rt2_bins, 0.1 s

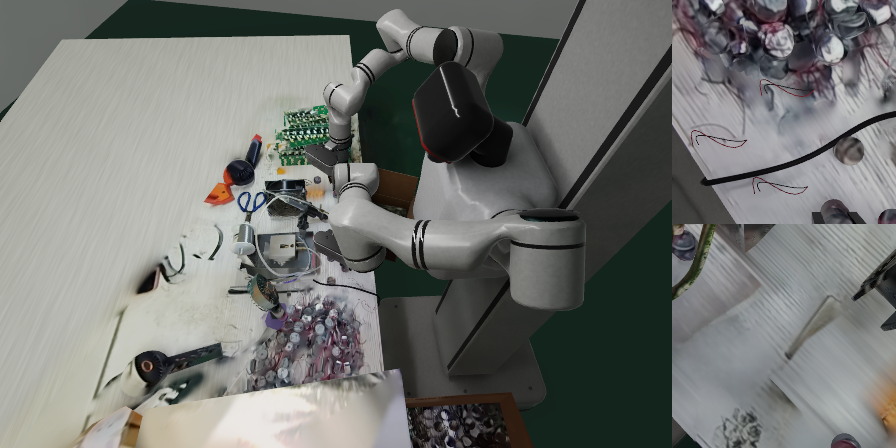R 234 -320 35, 1 0 -100, 74 -68 1, 23. L 220 -58 33, 1 0 -100, 84 -54 1, 23. Camera 265 493 924, -2 -61 -79, -100 3 0

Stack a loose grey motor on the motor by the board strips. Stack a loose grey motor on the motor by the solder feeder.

0 129 127 127 128 128 128 255 127 128 127 128 128 128 255
